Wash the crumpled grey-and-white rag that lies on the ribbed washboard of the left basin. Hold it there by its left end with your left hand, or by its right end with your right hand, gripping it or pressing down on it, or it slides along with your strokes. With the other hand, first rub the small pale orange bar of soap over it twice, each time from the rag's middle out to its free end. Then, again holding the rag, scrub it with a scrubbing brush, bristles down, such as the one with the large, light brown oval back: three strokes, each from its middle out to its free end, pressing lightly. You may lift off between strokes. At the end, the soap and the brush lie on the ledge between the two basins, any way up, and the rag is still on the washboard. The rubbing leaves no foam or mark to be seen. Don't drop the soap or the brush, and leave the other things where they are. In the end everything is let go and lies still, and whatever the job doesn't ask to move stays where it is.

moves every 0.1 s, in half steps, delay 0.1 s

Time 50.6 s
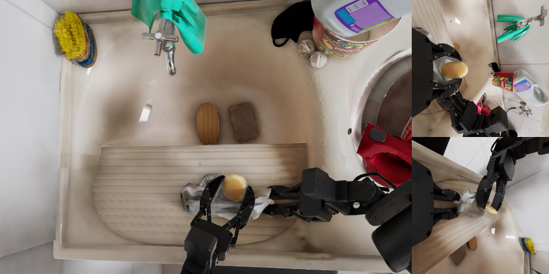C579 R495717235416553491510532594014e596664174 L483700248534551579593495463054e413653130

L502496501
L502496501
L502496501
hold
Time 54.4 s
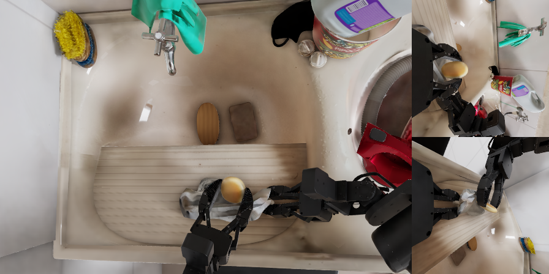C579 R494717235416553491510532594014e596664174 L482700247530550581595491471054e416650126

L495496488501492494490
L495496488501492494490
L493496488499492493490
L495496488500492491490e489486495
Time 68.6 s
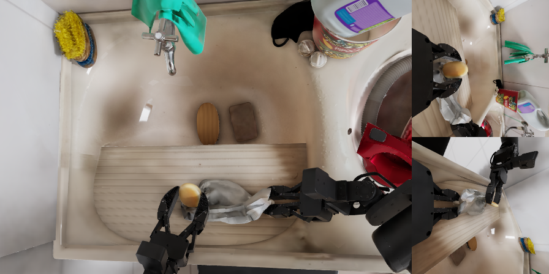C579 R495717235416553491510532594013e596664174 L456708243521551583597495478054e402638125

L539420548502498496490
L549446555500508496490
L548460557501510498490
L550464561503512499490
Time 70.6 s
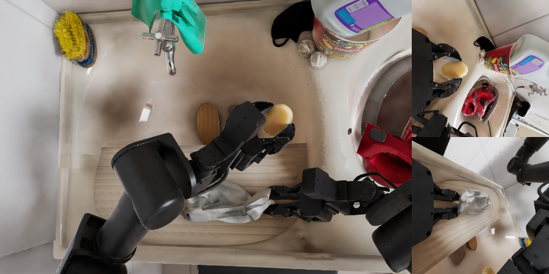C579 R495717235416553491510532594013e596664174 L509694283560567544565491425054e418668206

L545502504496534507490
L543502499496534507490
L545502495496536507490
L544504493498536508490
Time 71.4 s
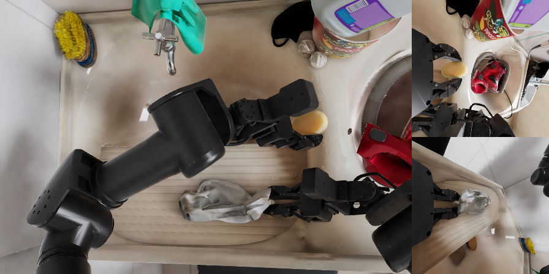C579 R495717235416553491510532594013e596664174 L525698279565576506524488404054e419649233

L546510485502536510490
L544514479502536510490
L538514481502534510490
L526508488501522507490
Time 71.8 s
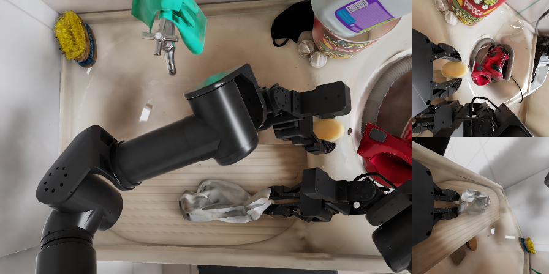C579 R495717235416553491510532594013e596664174 L534701274558580487496487401054e428640243

L517510488503514504490
L515514483503512504490
L517514479503512504490
L517510484504510502490
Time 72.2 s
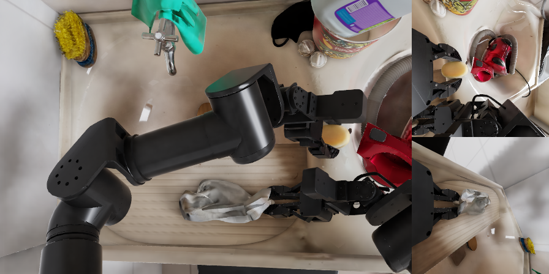C579 R495717235416553491510532594013e596664174 L537704271553583482486488402054e433637245

L513508487504508502490
L511506487502506501490
L512504488502506501490
L512504490502508501490
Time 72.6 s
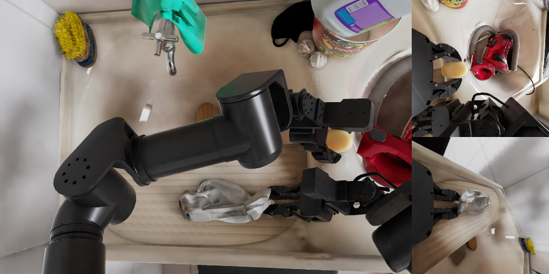C579 R495717235416553491510532594013e596664174 L538706269550584481483489402054e435637245

L512504488502508501490
L509502491
L508498493
L508498497e504490506
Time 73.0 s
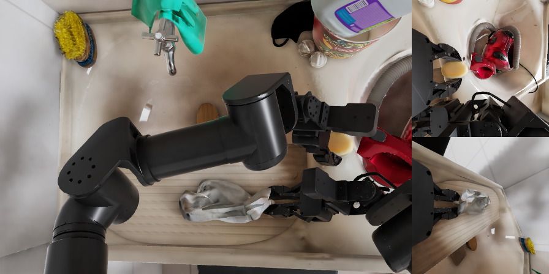C579 R495717235416553491510532594013e596664174 L539707268549585480480489403054e437636246

L508496497e504490506
L506496501
L505498498
L504498497
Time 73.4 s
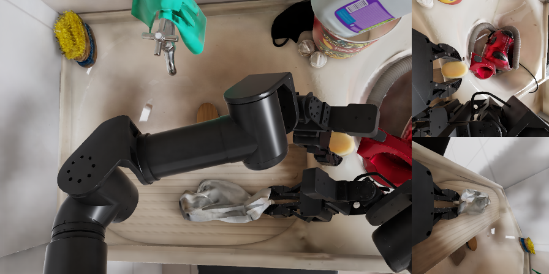C579 R495717235416553491510532594013e596664174 L539707268549585481479489403054e437635246

L504498497
hold
hold
hold
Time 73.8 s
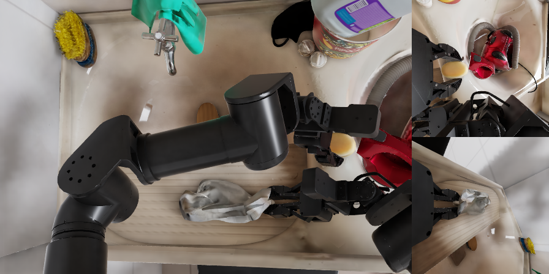C579 R495717235416553491510532594013e596664174 L540707268549585480479489403054e437635246

hold
L500504500
L500510500
L500512500
L498514499
L500512500
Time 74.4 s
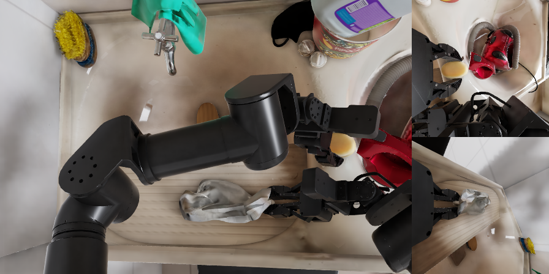C579 R495717235416553491510532594013e596664174 L540708268549585480479490403054e437635246

L500500500
L500500500
hold
hold
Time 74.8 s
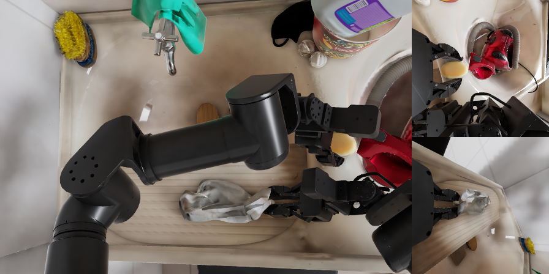C579 R495717235416553491510532594013e596664174 L541708268549585480479490403054e438636246

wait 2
L497504501
L498508499
L498510499
L496512498
L500500500
L500500500
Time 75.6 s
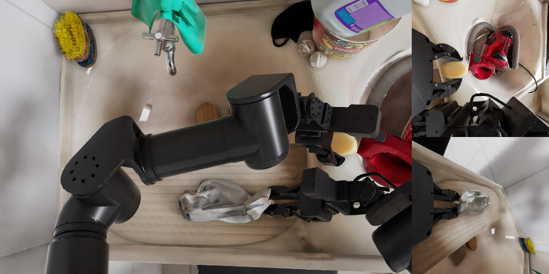C579 R495717235416553491510532594013e596664174 L541709268549585480479490403054e438636246

hold
hold
hold
L500500500501500498522
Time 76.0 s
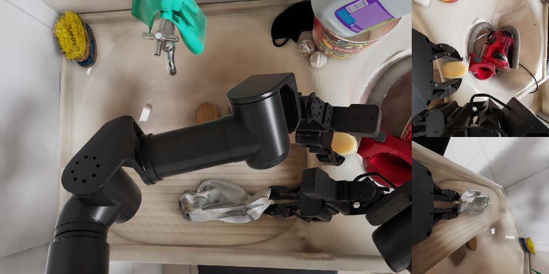C579 R495717235416553491510532594013e596664174 L541709268549585480479490403054e438636246

L500500500501500498522
L498500499500500500519
L500500500500500500508
hold
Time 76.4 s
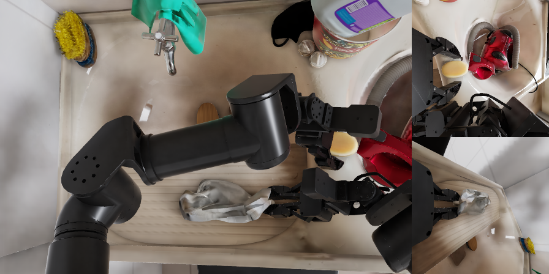C579 R495717235416553491510532594013e596664174 L541709268549585480479490403073e438636246

hold
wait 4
L489470517502488496500
L481442535504476493500
L474452543506468492500
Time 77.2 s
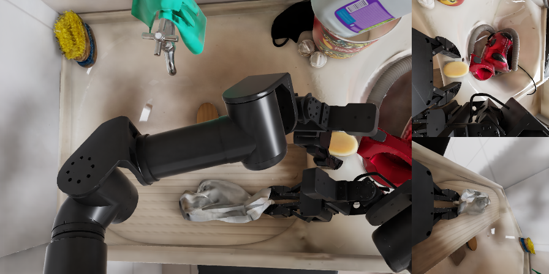C579 R495717235416553491510532594013e596664174 L539706270551584484484491402074e436636245

L473480536505466494500
L471500528502466496500
L471504528502464496500
L471506528504464497500
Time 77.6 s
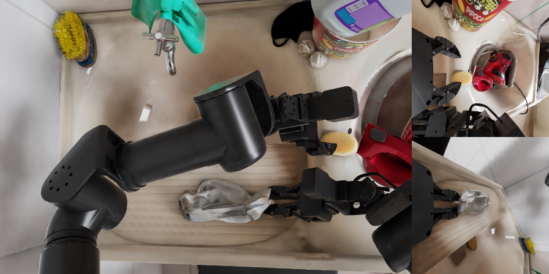C579 R495717235416553491510532594013e596664174 L533702278556583502510496401074e429641242

L469510527503464499500
L469510527503464499500
L472512526501464498500
L472516522500464500500
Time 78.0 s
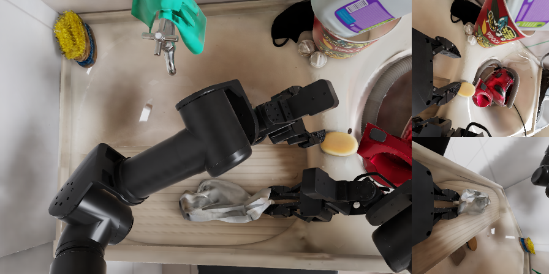C579 R495717235416553491510532594013e596664174 L525704286552583520536499407074e428651235

L467520522500464500500e509534469
L465526521497464501500e506528470
L456532525498462504500
L457542519494462504500
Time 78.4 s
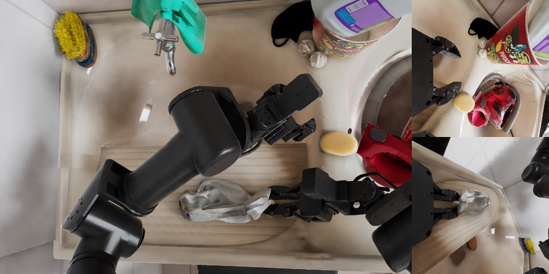C579 R495717235416553491510532594013e596664174 L518709291543583534560502420074e431658227

L459548511492464503500
L452552512491464505500e510518476
L450552511489464504500e506512483
L465532512494480504500
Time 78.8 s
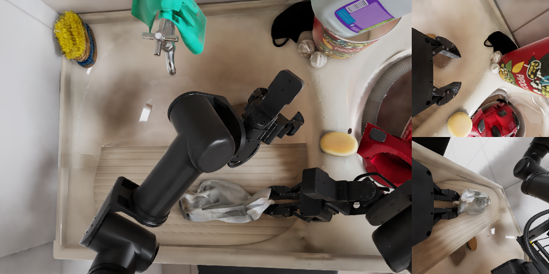C579 R495717235416553491510532594013e596664174 L508718295531586540579501438074e435664220

L471532504492480503500
L462540506491472505500
L469534500492480503500e493502496
L467534499490480502500e485498504
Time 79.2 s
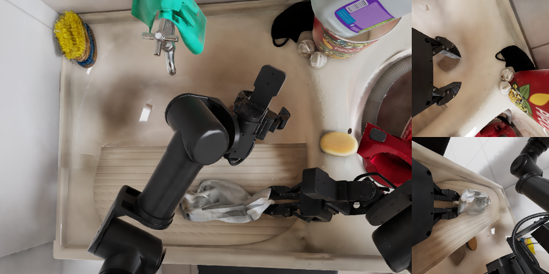C579 R495717235416553491510532594013e596664174 L501725296521589540588500452074e437666218

L446542505490474506500
L459536502491478505500
L464534496488480501500
L455538496486476502500e487496505
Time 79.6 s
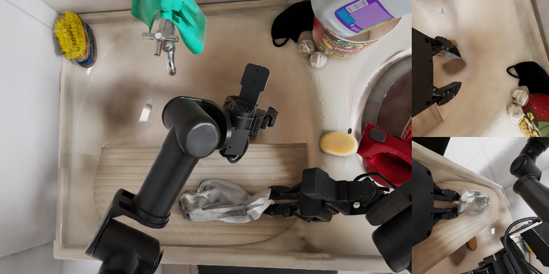C579 R495717235416553491510532594013e596664174 L492732297512592537594501466074e436666217

L457536497487478503500e478492509
L450534498491482505500
L447538494489480504500
L439542492487478503500
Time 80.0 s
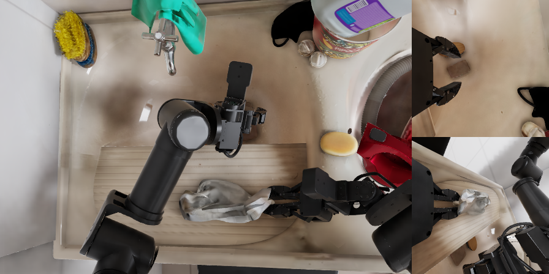C579 R495717235416553491510532594013e596664174 L483739296506595531598500481074e433666218

L437540491488482501500e470494503
L435536492490484502500e462490506
L434534494492488503500
L462522495495492502500
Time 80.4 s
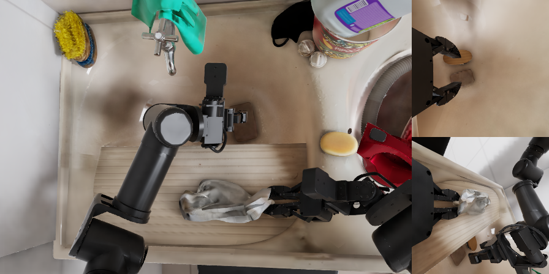C579 R495717235416553491510532594013e596664174 L470747294502597524600500494074e428665218

L469516496496494500500
L470516497496494500500
L466516497496492500500
L476512499496494498500
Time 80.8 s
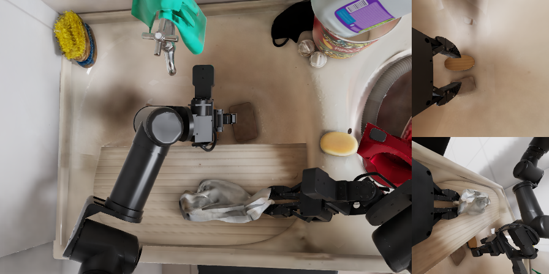C579 R495717235416553491510532594013e596664174 L464751293500598520600500498074e426665218

L479510501
L482508500497496501500
L485506499
L488504501e484492505
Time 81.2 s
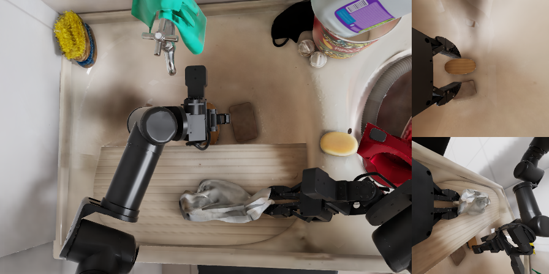C579 R495717235416553491510532594013e596664174 L460753292500598518600500501074e424664218

L488506501498496499500e484492505
L485508499
L492506498
L494502499
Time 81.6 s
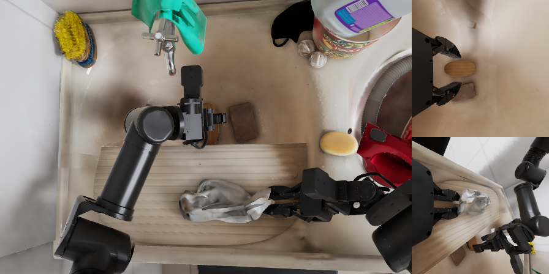C579 R495717235416553491510532594013e596664174 L458754292500598518600500503074e423663219

hold
hold
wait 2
Le479484512
Le459468524
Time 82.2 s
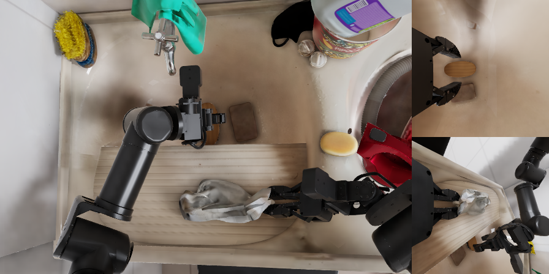C579 R495717235416553491510532594013e596664174 L457754292499598518600500503074e422663219

L493502501e455456533
L494502499e458450540
L485500504e458442544
L472496511503494504500e458432549
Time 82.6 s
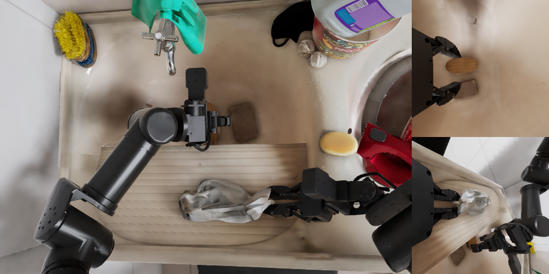C579 R495717235416553491510532594013e596664174 L461755291501599517600499500074e416657224

L471496513502490501500e463424553
L473500505500490500500e467410562
L467502504499490502500e474396572
L456504503498488504500e481382580
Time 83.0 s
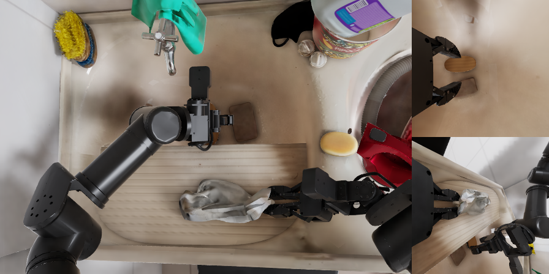C579 R495717235416553491510532594013e596664174 L463754292502598518600499497074e413650229

L445506502498486504500e489368586
L434508503497484505500e499356593
L422510504498482508500e511344599
L411510505497480510500e527334603
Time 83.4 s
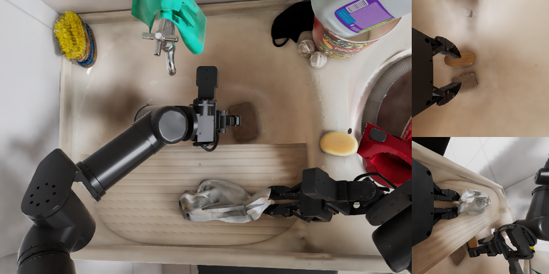C579 R495717235416553491510532594013e596664174 L468753292505598518600496495074e414646233

L397512510498478513500e538330604
L379512514499476515500e532340594
L362512521501474516500e526350584
L348512528502472519500e519360574
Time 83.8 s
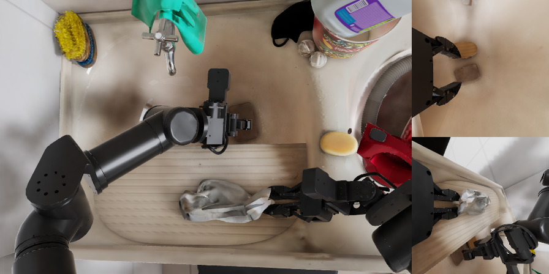C579 R495717235416553491510532594013e596664174 L477753288510598516599492491074e417640239

L336512535503470521500e515370565
L328510540505468522500e508380555
L326510546505468522500e503392548
L325508548507468521500e498404539
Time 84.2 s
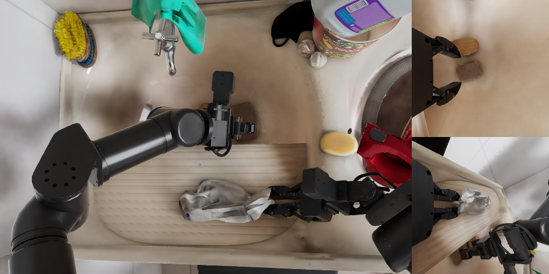C579 R495717235416553491510532594013e596664174 L479754286511598514599491489074e419635243

L329506549507468521500e493416532
L335504550508468520500
L346502549508470520500
L372502537505472513500e490450515
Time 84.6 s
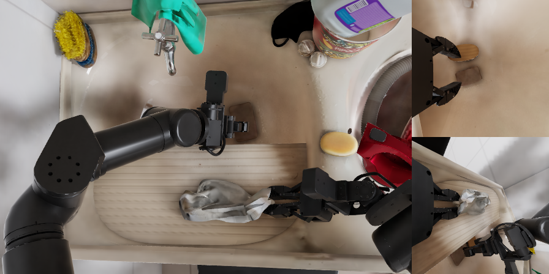C579 R495717235416553491510532594013e596664174 L472754288506599515599495491074e420629246

L400502527502474510500e497452516
L392500534505474512500
L388500538505474512500
L389500535505474512500
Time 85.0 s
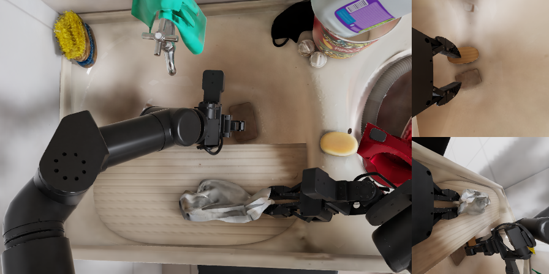C579 R495717235416553491510532594013e596664174 L471754288506599515600495492074e422627247

L421500525505482509500
L450504507500488504500
L469506500499494502500
L479502501
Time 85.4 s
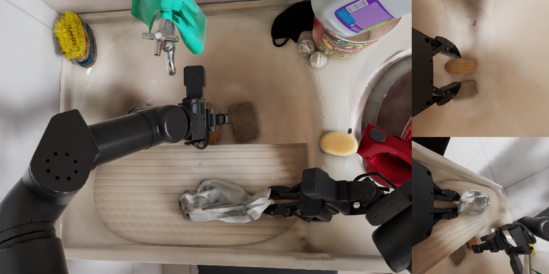C579 R495717235416553491510532594013e596664174 L459754292501599517600499502074e419624247

L487500503
L493500501
L496502500
hold
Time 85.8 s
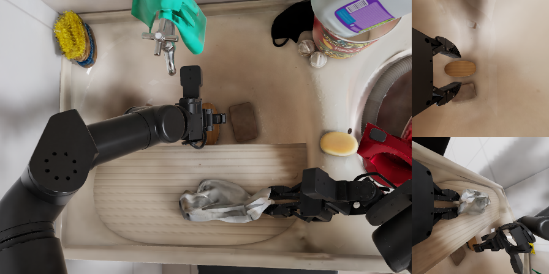C579 R495717235416553491510532594013e596664174 L458754292500598517600500502074e419624247

hold
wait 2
L498506499499498502512
L497510501499498502512
L500514500500498500509
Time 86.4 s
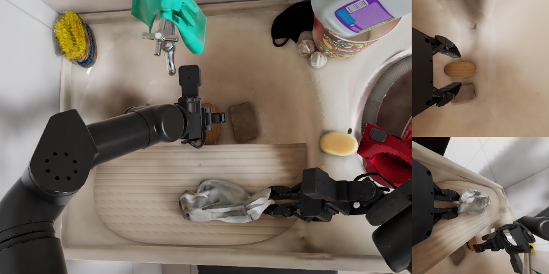C579 R495717235416553491510532594013e596664174 L457755293499598517600500504079e419624247

L501514498
L503512499
L503510499
L503512499
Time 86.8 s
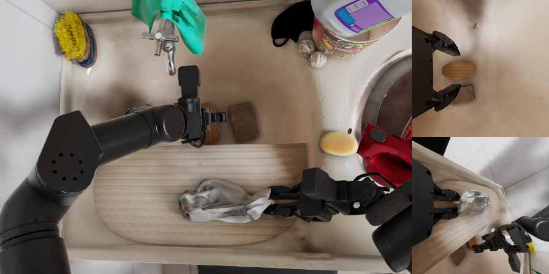C579 R495717235416553491510532594013e596664174 L456757293499598518600500505086e420626247

L501514498499498502500
L501514498
L501512498
L503512499
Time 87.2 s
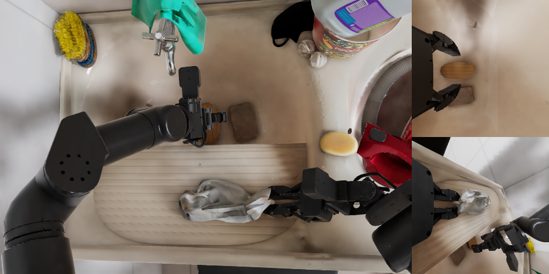C579 R495717235416553491510532594013e596664174 L456759293498598517600501506086e421628247

L503512499
L502514496498500499500
L501514498
L504512497
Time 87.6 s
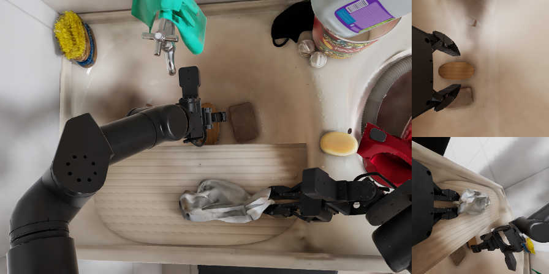C579 R495717235416553491510532594013e596664174 L455762294499598517600500507086e423630246

L504512497
L504514497
L502514496
L502514496e504520491
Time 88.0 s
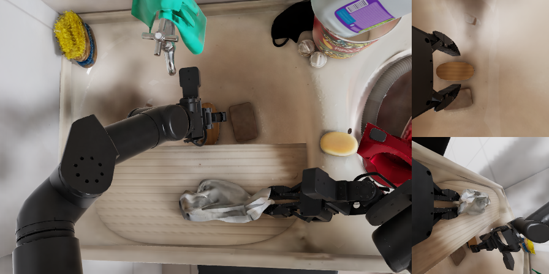C579 R495717235416553491510532594013e596664174 L455764294499599517600500507086e424632246

L504512497497500501500e502520492
L505512498
L504512500
L506512496
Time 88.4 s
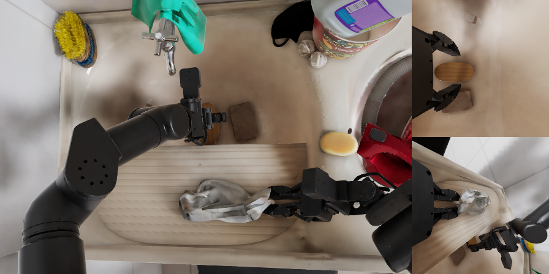C579 R495717235416553491510532594013e596664174 L455766294498599516600501507086e425635245

L506514496
L505510498
L505512498
L505512498
